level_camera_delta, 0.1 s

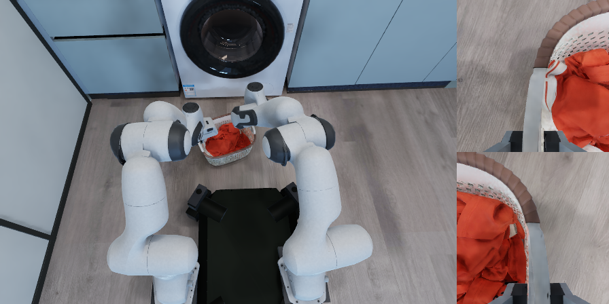R 93 1161 794, -1 100 0, 93 1 37, 14. L -173 1164 688, 0 100 0, 93 0 37, 15. Camera 1321, -2 88 48, 100 2 0

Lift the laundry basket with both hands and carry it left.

R500500500501500499494 L500500500500500500494
